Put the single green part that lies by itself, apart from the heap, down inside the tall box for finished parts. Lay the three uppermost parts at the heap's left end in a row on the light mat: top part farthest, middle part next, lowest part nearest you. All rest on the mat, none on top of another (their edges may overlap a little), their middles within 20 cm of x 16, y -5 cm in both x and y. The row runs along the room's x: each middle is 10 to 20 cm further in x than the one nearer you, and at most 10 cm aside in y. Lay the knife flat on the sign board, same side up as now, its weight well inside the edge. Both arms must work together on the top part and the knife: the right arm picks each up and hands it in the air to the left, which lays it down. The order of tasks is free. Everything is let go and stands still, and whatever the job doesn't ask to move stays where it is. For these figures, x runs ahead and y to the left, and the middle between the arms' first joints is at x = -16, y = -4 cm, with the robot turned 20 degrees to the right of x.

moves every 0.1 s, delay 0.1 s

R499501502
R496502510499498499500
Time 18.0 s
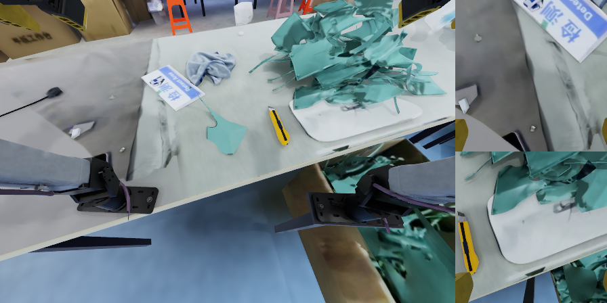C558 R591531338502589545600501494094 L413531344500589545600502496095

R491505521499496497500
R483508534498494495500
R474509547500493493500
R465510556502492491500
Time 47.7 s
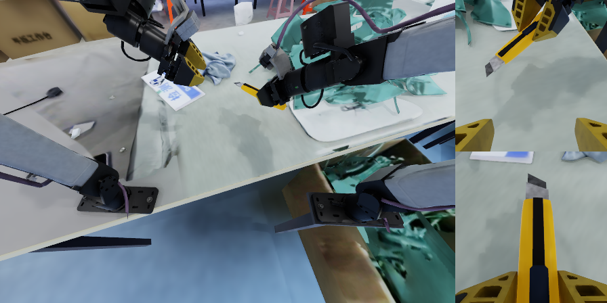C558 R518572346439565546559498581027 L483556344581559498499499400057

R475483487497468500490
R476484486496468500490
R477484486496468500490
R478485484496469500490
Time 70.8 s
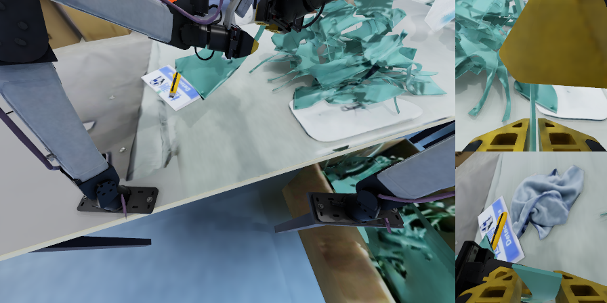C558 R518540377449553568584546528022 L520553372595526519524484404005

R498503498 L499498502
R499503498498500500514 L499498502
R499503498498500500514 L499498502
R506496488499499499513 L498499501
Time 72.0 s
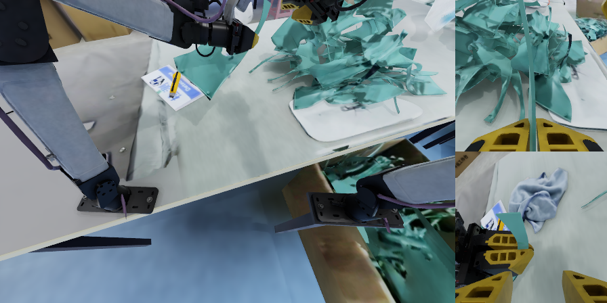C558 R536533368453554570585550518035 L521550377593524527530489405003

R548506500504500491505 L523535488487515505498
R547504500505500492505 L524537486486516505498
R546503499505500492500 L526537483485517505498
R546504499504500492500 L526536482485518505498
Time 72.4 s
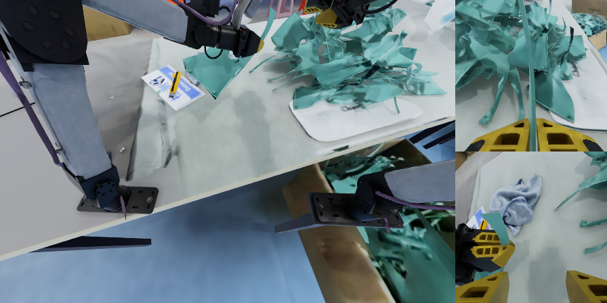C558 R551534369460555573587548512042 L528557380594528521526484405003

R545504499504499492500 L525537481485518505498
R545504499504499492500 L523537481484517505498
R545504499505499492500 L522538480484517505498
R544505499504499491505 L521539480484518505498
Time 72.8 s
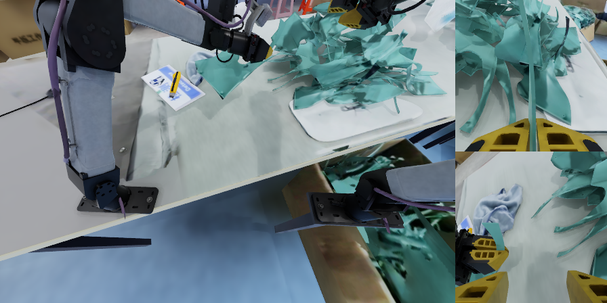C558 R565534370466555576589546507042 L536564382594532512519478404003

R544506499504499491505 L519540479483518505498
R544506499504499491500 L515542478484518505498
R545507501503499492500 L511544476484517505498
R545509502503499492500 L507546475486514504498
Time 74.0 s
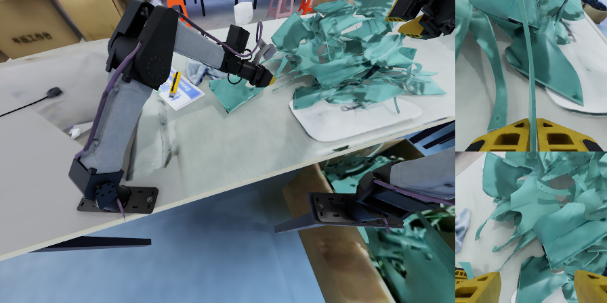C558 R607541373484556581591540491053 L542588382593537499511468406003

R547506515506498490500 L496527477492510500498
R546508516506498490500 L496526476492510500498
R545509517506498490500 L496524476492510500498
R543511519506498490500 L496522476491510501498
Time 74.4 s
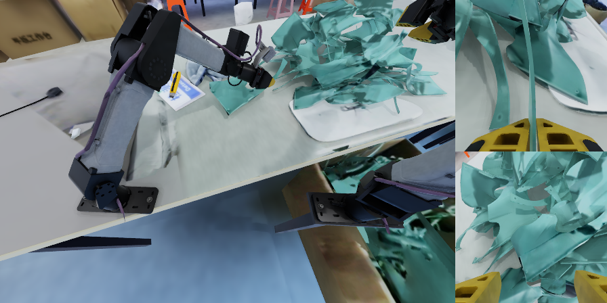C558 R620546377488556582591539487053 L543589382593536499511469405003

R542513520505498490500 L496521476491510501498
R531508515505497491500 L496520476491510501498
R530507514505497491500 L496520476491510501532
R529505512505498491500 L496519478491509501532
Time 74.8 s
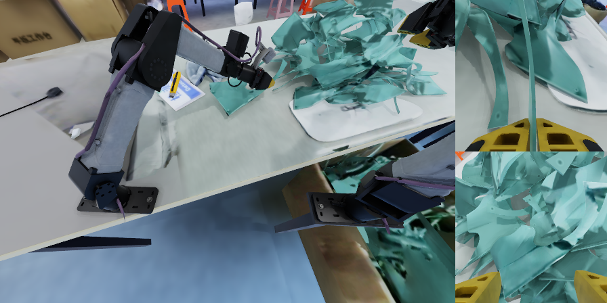C558 R628551382490556582592538486053 L542591381593536497509468406012

R531506513505498491500 L496514481492508501521
R525506509504498491500 L497507486495506500500
R523506507504498492500 L499501492497504499500
R521504506504498492500 L500498496
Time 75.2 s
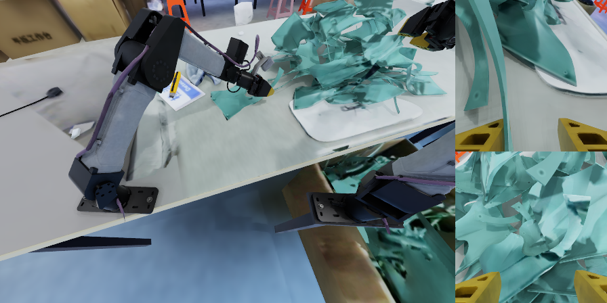C558 R632554386491555583592537485053 L541595376592537489504462408033

R523503507504498491500 L501497499
R522504506504498492500 L501497501
R522504505503498492500 L500498502
R521505504503498492500 L500498502
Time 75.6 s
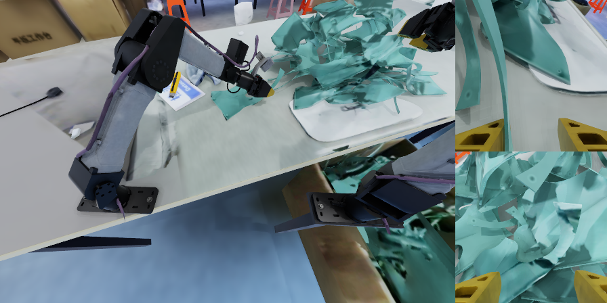C558 R635555388492554584592536485053 L541595375592536487502461408033

R521504504503498492500 L501498502
R520505504503498492500 L501498501
R518503502503498492500 L501498502
R516502501502498492500 L500498502
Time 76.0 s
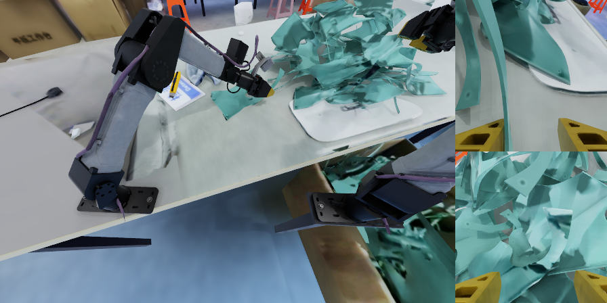C558 R637556389493554584592536484053 L541595375592536487502461408033

R515501500502497492500 L500498502
R515501500502497493500 L501498501
R514502499502498493500 L501498501
R513504498501498493500 L501498501
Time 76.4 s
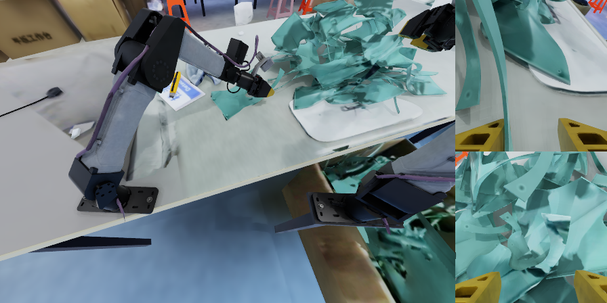C558 R638556390494553584593535485053 L541595375592536487502461408033

R510503498501497494500 L500498502
R506502500501497495500 L500498502
R502500501501497497500 L500499501
R500497501502498498500 L501498501
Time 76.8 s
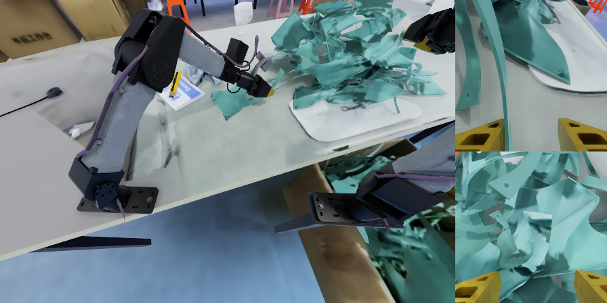C558 R641558389495554584594531486053 L541595375592536487502461408033

R499496501 L501499501
R499497501
hold
hold
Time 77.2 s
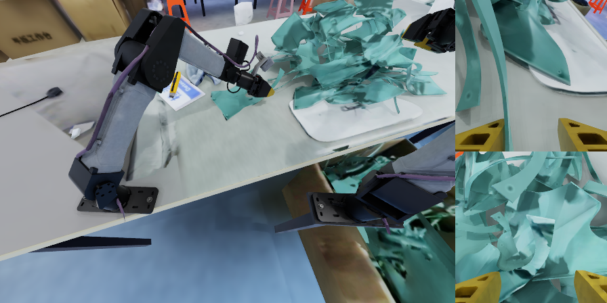C558 R641557389494552585595530488053 L541595375592536487502462408033

hold
R500505509499502500500 L489494507
R500510520 L478488512
R501516528 L466483513500498501500
R500521533498503500500 L458476512501498501500
R499520527498503501500 L456469503502496502500
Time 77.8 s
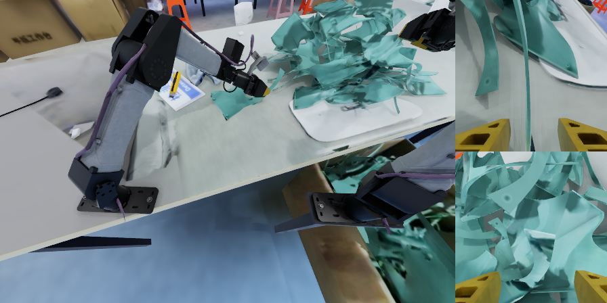C558 R641560396494552585595529489053 L534596380592539491508460409033

R501515521499503500500 L459464494504496502500
R503507512499503500500 L461465489504495503500
R504502507500503499500 L461469490505493504500
R502501505499503499460 L459474493505491506500
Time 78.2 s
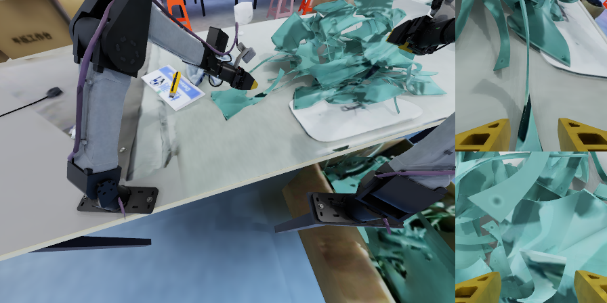C558 R641563400494552585595530488053 L522587377591541497514462409033

R501503504499503500460 L457478494504490506500
R497489501499503500466 L457478495504490506500
R493475498499502500479 L457479494504490507500
R486463495499502501479 L461481494504491506500
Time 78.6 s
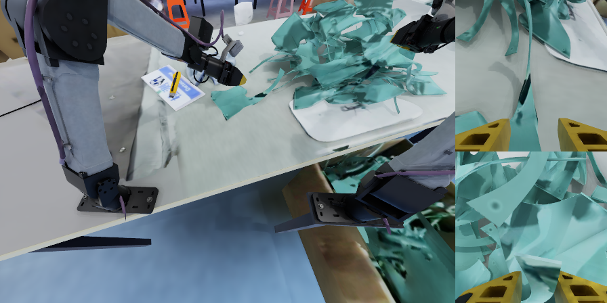C558 R641562400495553585595529487022 L510581376588546507526465410033

R479453491499501501479 L466484494503493506500
R473447486 L469487494502494506500
R477453487 L477492494501496505500
R476454486501501501490 L476492492501495505500
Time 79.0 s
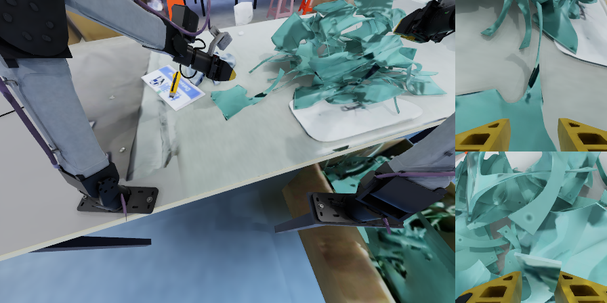C558 R635552399494554584595530488022 L501576375586550515534469411033

R475458484 L474491492501495504500
R471458482498501503490 L470489491501494505500
R475462484 L475489494502496504500
R471464481 L471487492502495505500
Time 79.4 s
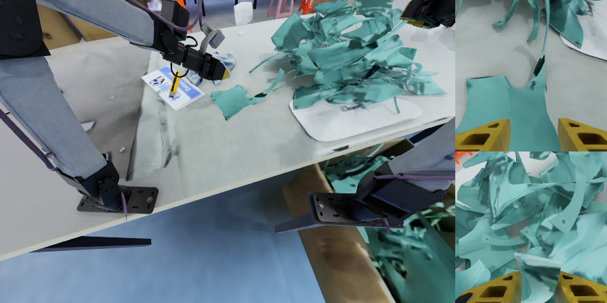C558 R629543396493554584594531488022 L495574374583552520540471413033

R468470477499501502490 L466487490502493506500
R462479472498500503490 L458486487501491507500
R459488469497499504490 L455483488502490507500
R459499468497500505490 L456483488502491507500
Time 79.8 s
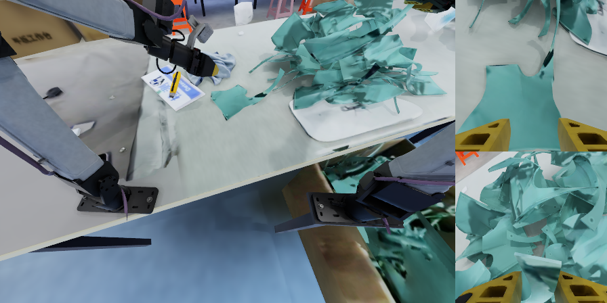C558 R619535391491553584594532490022 L485568373578555529548475416033

R461506468497500505490 L456487487501491508500
R463509469497500504490 L456489486500491508500
R465506472499500503490 L456490485500491508500
R467503474501500502490 L456490484499491508500
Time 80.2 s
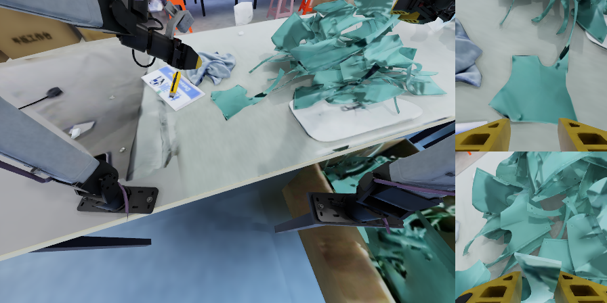C558 R607540381486557581593536491022 L472562371572558539558481421033

R467503474502501502490 L457490483499491508500
R467504474502501502490 L457491483499491508500
R467505475501501502490 L458492482499491508500
R468505475501501503490 L458492482499491508500
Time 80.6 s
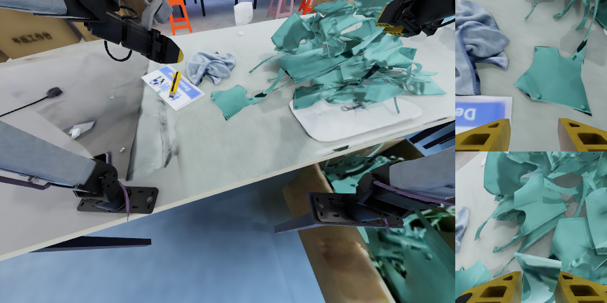C558 R595543373483557580592539492022 L459556369563561548568486428033

R468507475501501503490 L458493482499491508500
R469508474501501503490 L458492482499492508500
R468509474501501503490 L459490483499492508500
R469508475501501502490 L460488483499492508500
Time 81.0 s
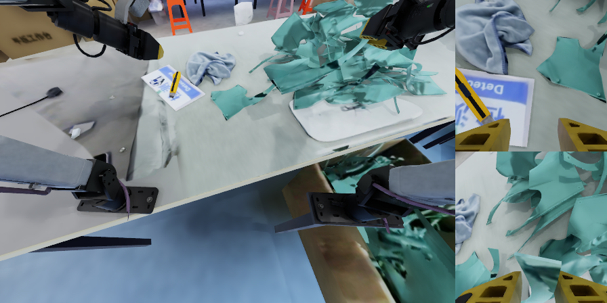C558 R584547365479557579591542494022 L445553366554565554576491436033

R470509475501501503490 L460483484500492508500
R471509476500502503490 L460480485501492508500
R472510476500502503490 L460480485502492508500
R471512476500502503490 L474487486501495506500
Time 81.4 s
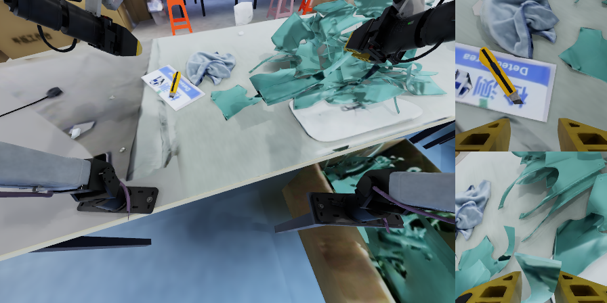C558 R571551356474558578590544497022 L431548364542567561584497446033

R472515477500502503490 L487493488500499504500
R473518479500503503490 L497497491
R474519481500503503490 L499496493
R476521485501504503490 L498495495
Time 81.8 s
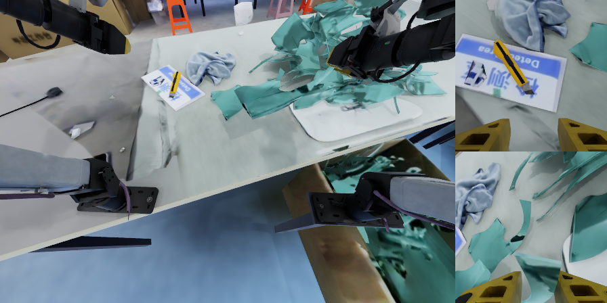C558 R561556349471559576589546499022 L429548362540568561584498446033

R477523487502505502490 L498495495
R479525491502506501490 L498495496
R481525494503506501490 L500496496
R484525499504507501490 L500497498
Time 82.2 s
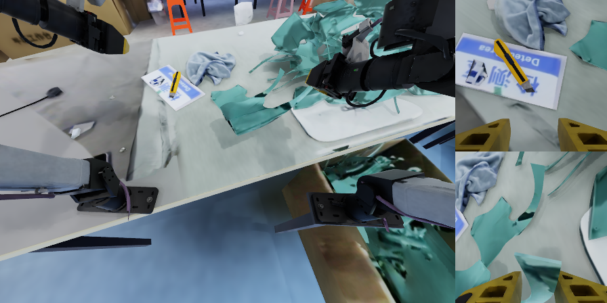C558 R551566344468560573589547500022 L429547361540569561584499446033

R485526502505508501490
R486526504505507501490
R489522504505507501490
R492515506506507502490
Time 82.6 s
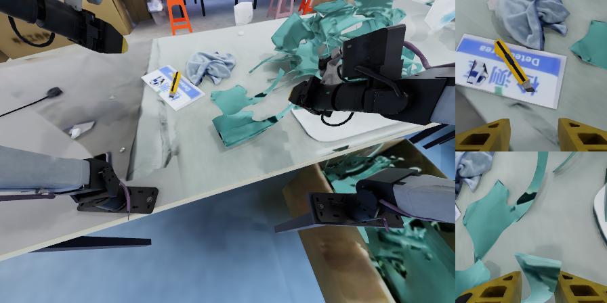C558 R544577342470562573589545499022 L429546361540569561584500445033

R496505506506507502490
R498503506506506502490
R498504504505505502490
R498508502503504501490
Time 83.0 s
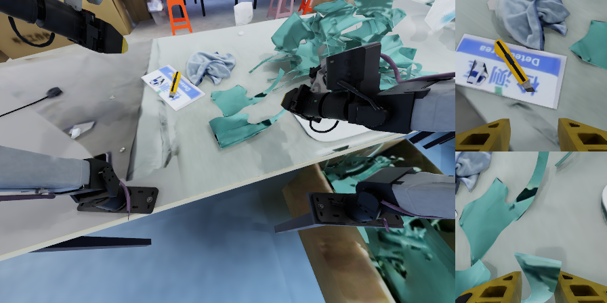C558 R541580343471559576588547498022 L429546361540569561584500445033

R498509501502504501490
R499507501503504501490
R499506501503504501490
R500507500503504500490
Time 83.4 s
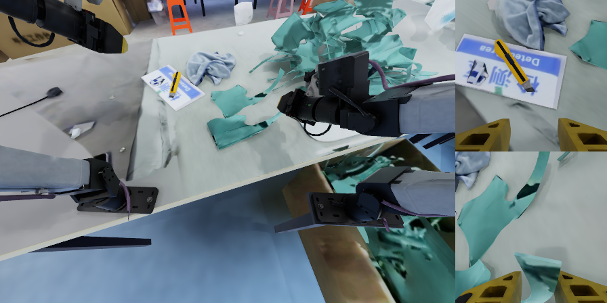C558 R539583343471559576588547498022 L429546361540569561584500445033

R500506500502504500490
R502504500502504500490
R504503500502504500490
R505502500502503500490
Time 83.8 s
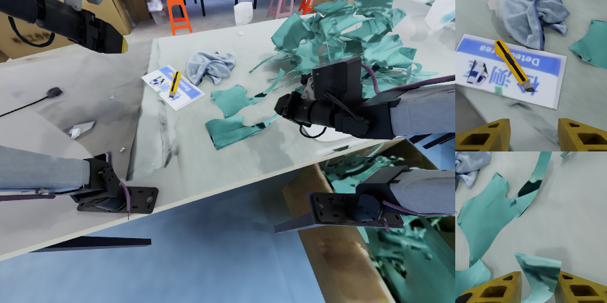C558 R538584344471558576588547498022 L429546361540569561584500445033

R505503499501503499490
R505503498501503499490
R505503498
R505503499
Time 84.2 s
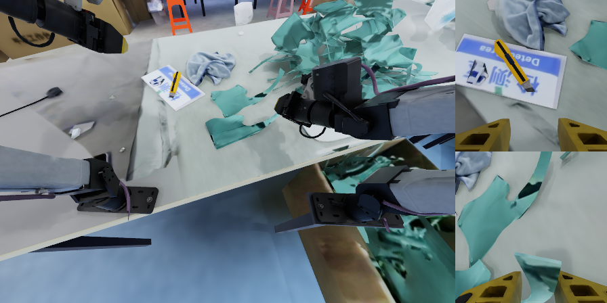C558 R538584344472557577588547497022 L429546361540569561584500445033

R504502499
R503500500
R503501499
R502501499
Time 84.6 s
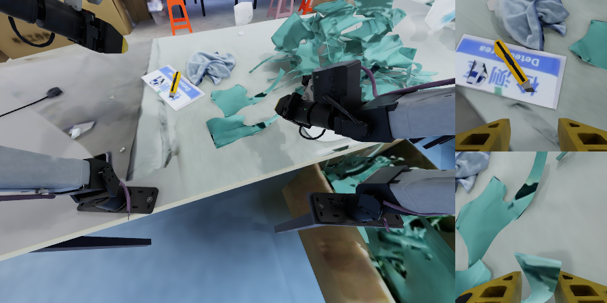C558 R539584344473557578588548496022 L429546361540569561584500445033

R502501499
hold
R501501499500500499531
R501501499499500499531
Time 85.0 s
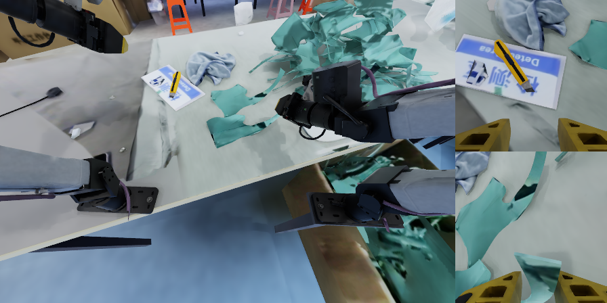C558 R539584344473556578588547496027 L429546361540568561584500445033

R500501499499499500524
hold
R498499500
R498499500
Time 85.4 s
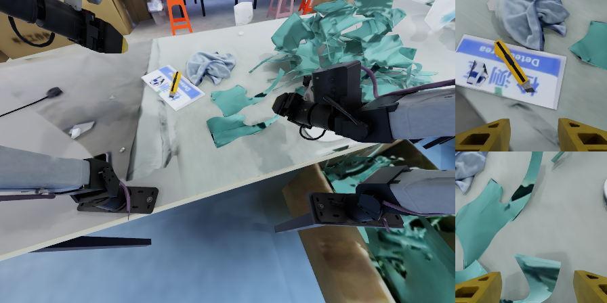C558 R540585343474557578588547495051 L429546361540568561584500445033

R506485483
R513471467
R528457476498503500505
R539462491491508497505
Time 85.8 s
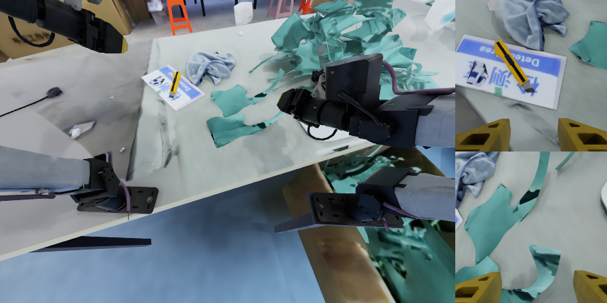C558 R543572338471550582586551499053 L429546361540568561584500445033

R547470508485511494507
R547472514483510493500
R541480512484506495505
R534485510486504497500
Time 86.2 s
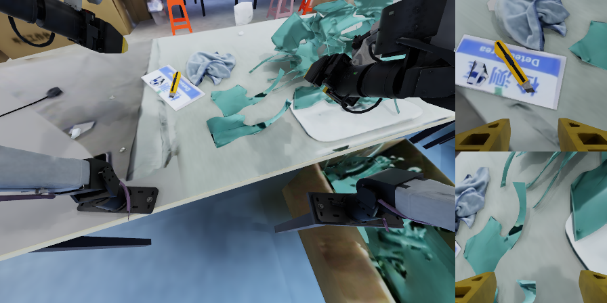C558 R560560344488560579587546479061 L429546361540568561584500445033

R519494504490500498500
R518497505491500499500
R522495508492502499500
R531492515492505499500
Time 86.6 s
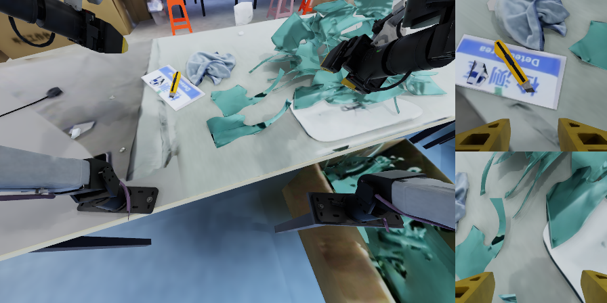C558 R569558347493567574586541471062 L429546361540568561584500445033

R534492517493506499500
R533498517494506499500
R534503516494506499500
R534505516494506499500
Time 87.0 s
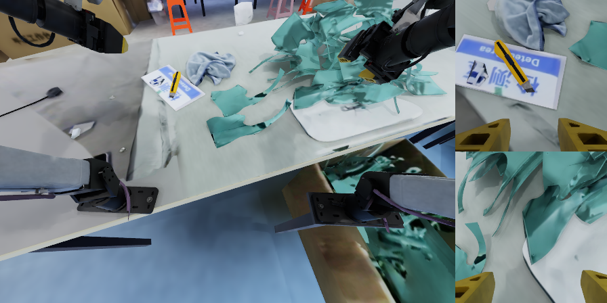C558 R581557352502572569583537459062 L429546361540568561584500445033

R535505517494506499500
R535504518495506499500
R535505519495506499500
R535507519496505499500
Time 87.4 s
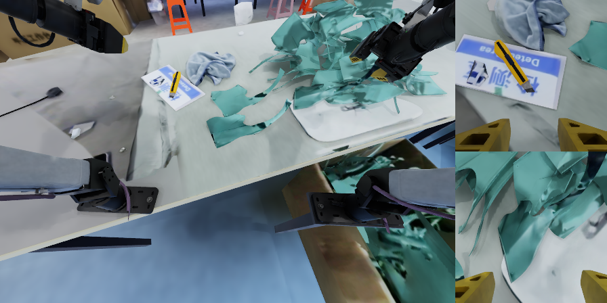C558 R594560357509577563580532449062 L429546361540568561584500445033

R535509520496504499500
R524505515
R521504517
R520502517
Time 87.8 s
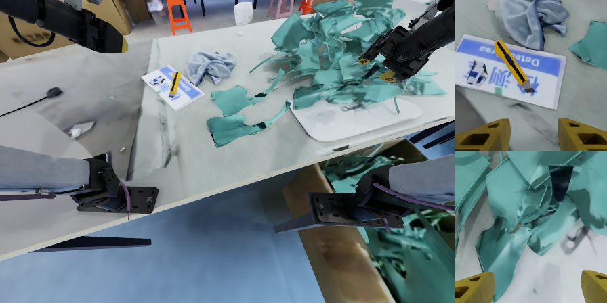C558 R603564360513580558578528444062 L429546361540568561584500445033

R521502519503499500500
R517501517503499500500
R512500516504498500500
R511498516504498500500
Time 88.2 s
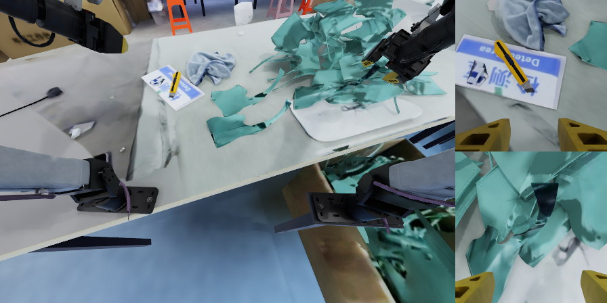C558 R608566362513581558578528444062 L429546361540568561584500445033

R513499516504499500500
R512499516503499501500
R511499515503499501500
R511499514503499501500
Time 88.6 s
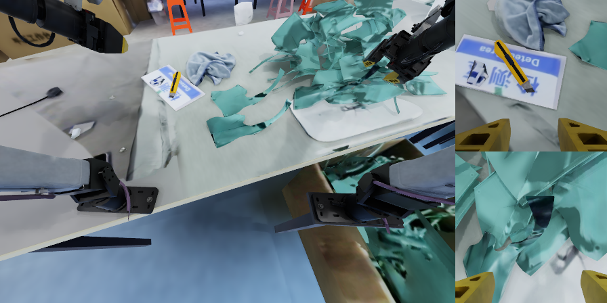C558 R611567364512580558578529444062 L429546361540568561584500445033

R511499513503499500500
R510499513
R507498512
R505497511503499500500
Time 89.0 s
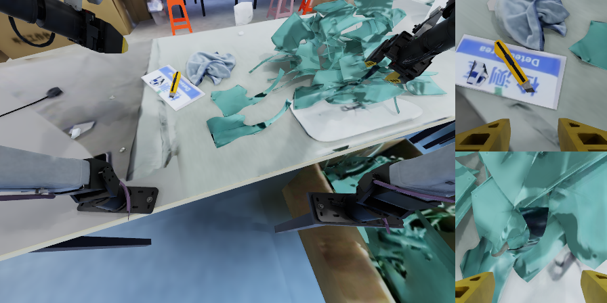C558 R613568365512580559578529444062 L429546361540568561584500445033

R504497510
R504497509
R504497509
R504498509
